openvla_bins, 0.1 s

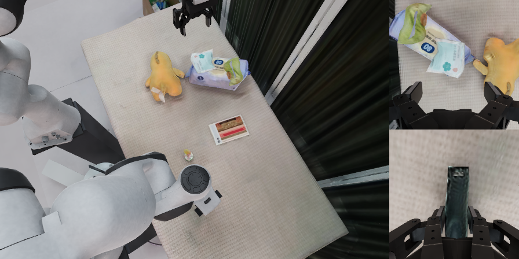R -3 217 913, -1 30 95, -76 61 -21, 31. L 4 -351 884, 7 45 89, -91 40 -13, 85. Camera 968, 0 -30 -95

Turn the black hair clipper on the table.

127 123 118 128 124 114 1 128 128 128 128 128 128 254
